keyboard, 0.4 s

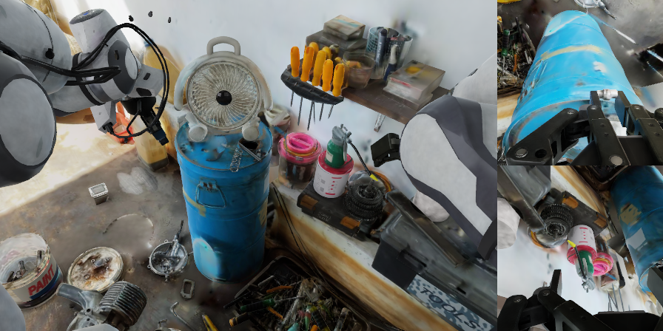R 290 411 471, -5 87 49, -100 -2 -6, 88. L -215 552 716, 24 96 16, -47 -3 88, 22. Camera 1150, 2 67 74, 100 -2 0

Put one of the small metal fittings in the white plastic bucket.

L> a43 f29 s13 q7 x22
